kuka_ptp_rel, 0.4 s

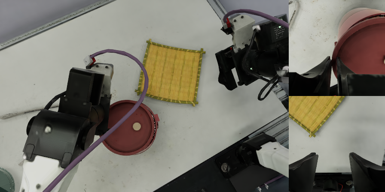R joints -5 66 70 -66 -2 -4, 237 -321 204, 48 0 -88, 1 -100 0, 54. L joints -41 105 105 -69 -1 -6, 293 50 199, 31 -21 -93, -57 -82 0, 8. Camera 158 2 775, 23 -14 -96, -48 -88 1

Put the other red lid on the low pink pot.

R: GRIP(52.8)
L: PTP_REL {A1 0.15, A2 0.80, A3 0.31, A4 0.24, A5 0.18, A6 -0.17}
L: GRIP(0.0)
